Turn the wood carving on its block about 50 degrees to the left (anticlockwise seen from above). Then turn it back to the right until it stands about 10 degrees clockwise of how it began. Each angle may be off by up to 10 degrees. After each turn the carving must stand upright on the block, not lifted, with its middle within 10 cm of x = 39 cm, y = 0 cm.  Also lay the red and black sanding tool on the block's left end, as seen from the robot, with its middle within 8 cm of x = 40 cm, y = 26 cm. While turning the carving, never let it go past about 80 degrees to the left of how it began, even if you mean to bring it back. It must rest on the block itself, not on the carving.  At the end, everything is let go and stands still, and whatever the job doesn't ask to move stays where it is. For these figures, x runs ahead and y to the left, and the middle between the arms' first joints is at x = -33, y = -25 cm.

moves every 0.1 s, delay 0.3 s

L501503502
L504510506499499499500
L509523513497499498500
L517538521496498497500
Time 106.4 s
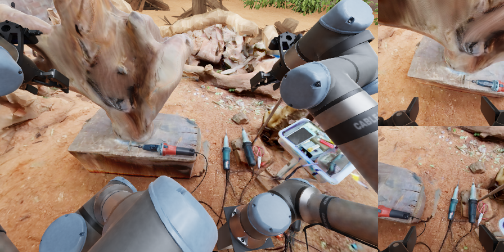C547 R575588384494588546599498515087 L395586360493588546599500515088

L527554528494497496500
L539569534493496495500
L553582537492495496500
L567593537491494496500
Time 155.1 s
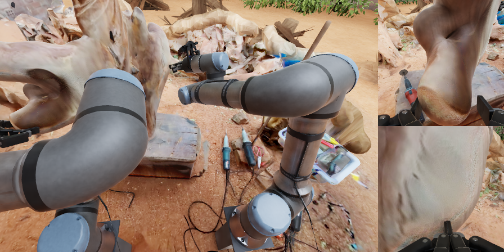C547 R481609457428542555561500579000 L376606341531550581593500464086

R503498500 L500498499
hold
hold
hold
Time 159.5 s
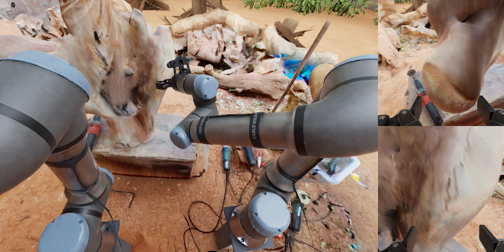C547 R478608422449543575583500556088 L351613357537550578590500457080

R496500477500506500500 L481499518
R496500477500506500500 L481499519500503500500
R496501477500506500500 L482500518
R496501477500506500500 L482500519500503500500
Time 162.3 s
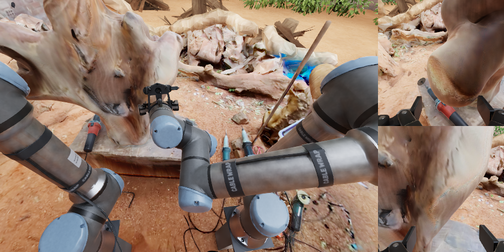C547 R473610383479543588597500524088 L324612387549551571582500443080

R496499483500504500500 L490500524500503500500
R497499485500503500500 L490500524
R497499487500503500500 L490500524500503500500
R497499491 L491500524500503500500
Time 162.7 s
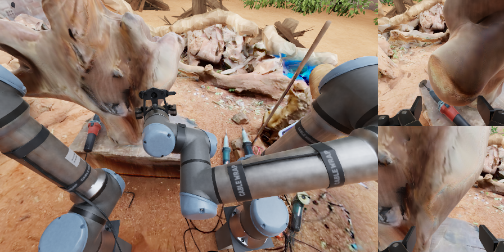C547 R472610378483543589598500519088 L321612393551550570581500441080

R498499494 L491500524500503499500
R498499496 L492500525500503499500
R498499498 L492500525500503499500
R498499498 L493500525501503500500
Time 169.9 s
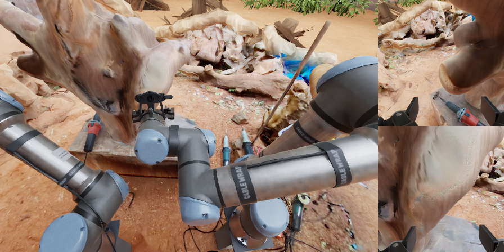C547 R472610375485543589599500517088 L299594418561550562571500430088

hold
hold
hold
hold
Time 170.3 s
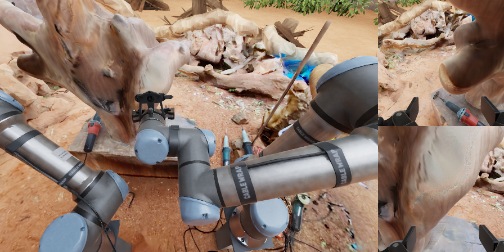C547 R472610375485543589599500517088 L299594418561550562571500430088

hold
hold
hold
hold
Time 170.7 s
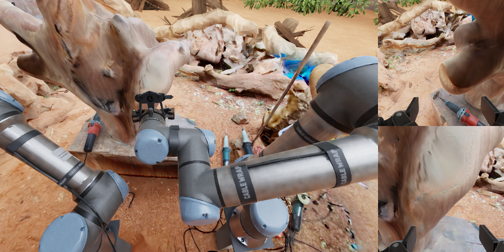C547 R472610375485543589599500517088 L299594418561550562571500430088

done
